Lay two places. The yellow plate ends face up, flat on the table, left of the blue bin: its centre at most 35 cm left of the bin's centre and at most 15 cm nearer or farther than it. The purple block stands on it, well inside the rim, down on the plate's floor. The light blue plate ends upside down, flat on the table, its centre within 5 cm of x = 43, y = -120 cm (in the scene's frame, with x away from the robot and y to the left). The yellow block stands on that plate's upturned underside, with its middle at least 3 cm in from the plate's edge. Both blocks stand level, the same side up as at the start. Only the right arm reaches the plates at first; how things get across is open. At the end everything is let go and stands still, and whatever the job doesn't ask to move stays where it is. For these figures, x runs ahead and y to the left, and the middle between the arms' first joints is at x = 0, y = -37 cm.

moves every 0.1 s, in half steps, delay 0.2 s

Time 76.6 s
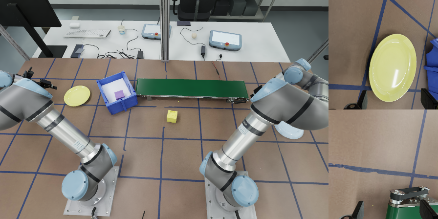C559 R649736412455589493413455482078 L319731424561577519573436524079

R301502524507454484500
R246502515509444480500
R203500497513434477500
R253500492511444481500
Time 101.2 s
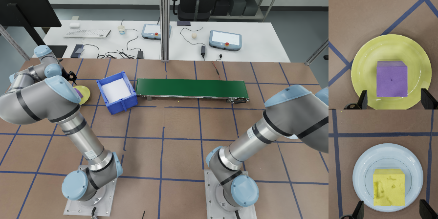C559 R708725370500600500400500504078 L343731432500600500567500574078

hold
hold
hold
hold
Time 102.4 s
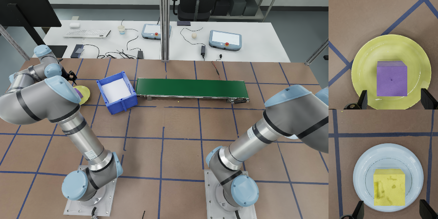C559 R708725370500600500400500504078 L343731432500600500567500574078

done
